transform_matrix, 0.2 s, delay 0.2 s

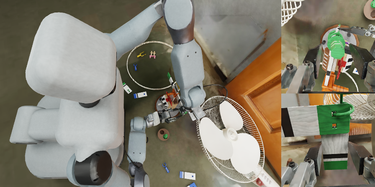R 432 85 273, 96 25 -7, 25 -97 0, 41. L 438 72 364, 17 8 -98, -89 -42 -19, 43. Camera 159 -190 1290, 1 38 -93, 100 -3 0
right matrix: 0.072 0.252 0.965 0.432 0.021 -0.968 0.252 0.085 0.997 0.002 -0.075 0.273; gripper: 0.041
left matrix: 0.426 -0.888 0.171 0.438 -0.905 -0.419 0.078 0.072 0.002 -0.188 -0.982 0.364; gripper: 0.043

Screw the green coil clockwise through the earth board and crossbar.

right matrix: 0.072 0.251 0.965 0.432 0.021 -0.968 0.250 0.086 0.997 0.002 -0.075 0.273; gripper: 0.000
left matrix: 0.426 -0.889 0.170 0.437 -0.905 -0.419 0.075 0.072 0.005 -0.186 -0.983 0.364; gripper: 0.000
